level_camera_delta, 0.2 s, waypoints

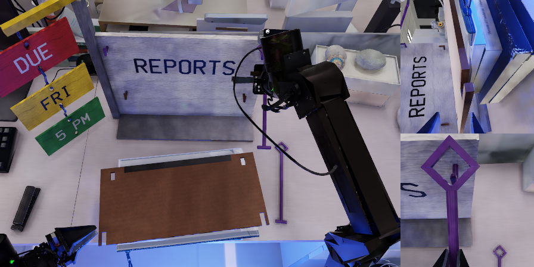R 162 585 478, 0 73 68, 100 1 -1, 8. L -226 778 188, 79 19 58, -14 98 -13, 25. Camera 899, 2 87 50, 100 -3 0

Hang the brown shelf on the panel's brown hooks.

R500500500500499500492 L499502500500500501499
